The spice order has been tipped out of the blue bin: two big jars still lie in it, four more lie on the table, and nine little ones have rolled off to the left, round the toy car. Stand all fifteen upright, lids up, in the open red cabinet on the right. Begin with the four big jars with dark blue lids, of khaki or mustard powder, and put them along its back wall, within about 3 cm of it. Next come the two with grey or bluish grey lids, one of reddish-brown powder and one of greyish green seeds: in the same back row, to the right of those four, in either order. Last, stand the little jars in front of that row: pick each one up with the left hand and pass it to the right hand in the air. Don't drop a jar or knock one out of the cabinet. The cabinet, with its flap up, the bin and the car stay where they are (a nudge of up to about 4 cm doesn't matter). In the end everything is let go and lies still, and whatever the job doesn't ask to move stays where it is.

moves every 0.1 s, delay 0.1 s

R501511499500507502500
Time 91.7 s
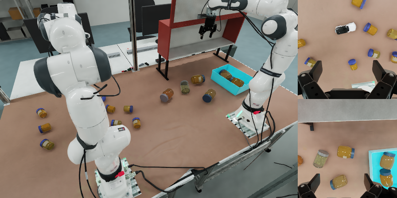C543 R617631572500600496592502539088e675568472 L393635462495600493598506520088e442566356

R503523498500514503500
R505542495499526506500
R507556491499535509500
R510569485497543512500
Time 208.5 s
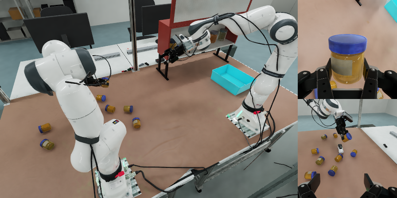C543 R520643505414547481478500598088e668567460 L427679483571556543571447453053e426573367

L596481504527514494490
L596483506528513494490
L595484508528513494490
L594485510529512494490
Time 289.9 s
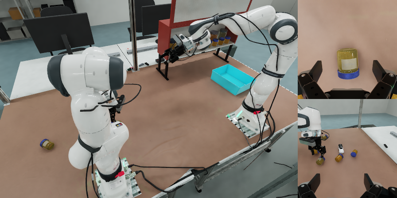C543 R521643505414547480478501597088e668567460 L444715428519598497484500401089e454565351

hold
hold
R501498500
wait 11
L501512501500497500500
L501523502500495500500
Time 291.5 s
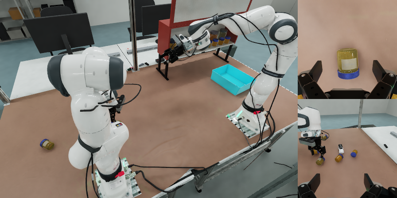C543 R520643505414547480478501597088e667567460 L444715428519598497485500401089e454565352

L501537502500494500500
L502550502500495500500
L503552501
L505549501
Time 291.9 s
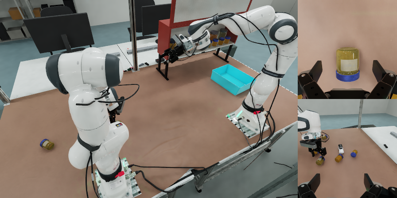C543 R520643505414546480478500597088e667567460 L443723428517598499491500400089e449567358

L505538502
R502501499 L503526504
R502502499 L502516507
R502502499 L502509508
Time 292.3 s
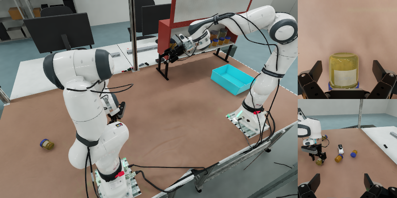C543 R520643505414546480478500598088e667567460 L444731426519598497491499400089e442569366

R502502499 L501506508
R501501499 L502506507
L501507506
L502507505
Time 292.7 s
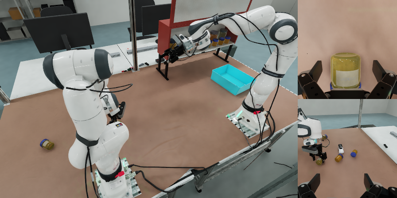C543 R520643505414547480478501598088e667567460 L444731427518598498491500400089e441570367

L502506503500500499460
L502505502500500499460
L500502501500500499460
L499499501500500500460
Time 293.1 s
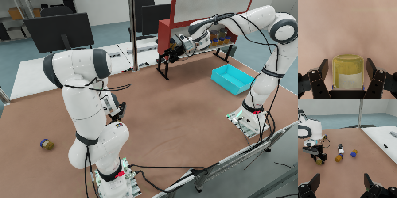C543 R521643505414547480478500598088e668567460 L445733428519598498491500400055e439571369

L498497500500500500460
L498495499500500500460
L498486499500500500460
L498476499500500500460
